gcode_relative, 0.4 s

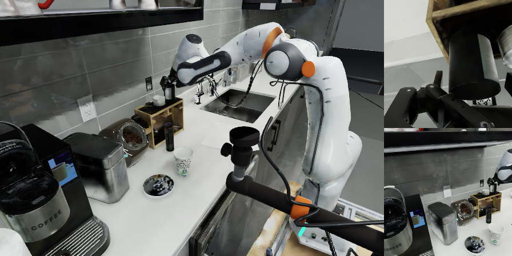R 797 -115 437, 58 -16 -80, 26 96 0, 80. Camera -2 724 851, 53 -69 -50, -79 -61 0

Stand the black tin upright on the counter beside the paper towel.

G91 G1 X0.5 Y0.0 Z-0.5 A0.0 B0.0 C0.0 S79.7
